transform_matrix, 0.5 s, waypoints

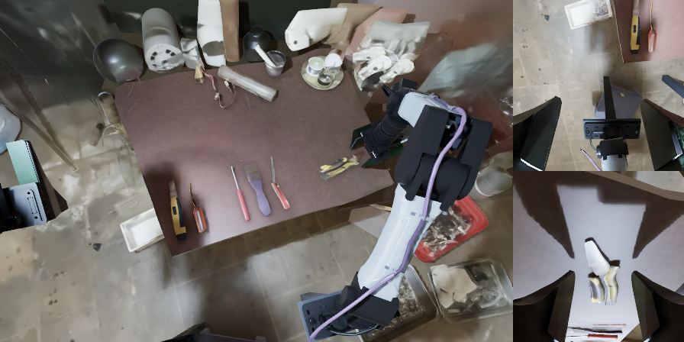R 374 -428 28, 2 0 -100, -99 -14 -2, 62. L 274 257 406, 48 -3 -88, -3 -100 1, 87. Camera 93 -34 800, 37 -9 -93, -25 -97 0
right matrix: 0.144 -0.989 0.017 0.374 -0.990 -0.144 -0.003 -0.428 0.005 -0.016 -1.000 0.028; gripper: 0.062
left matrix: 0.875 -0.033 0.482 0.274 -0.024 -0.999 -0.025 0.257 0.483 0.010 -0.876 0.406; gripper: 0.087

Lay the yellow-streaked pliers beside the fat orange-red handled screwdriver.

right matrix: 0.156 -0.988 0.014 0.370 -0.988 -0.155 0.011 -0.425 -0.009 -0.016 -1.000 0.009; gripper: 0.063
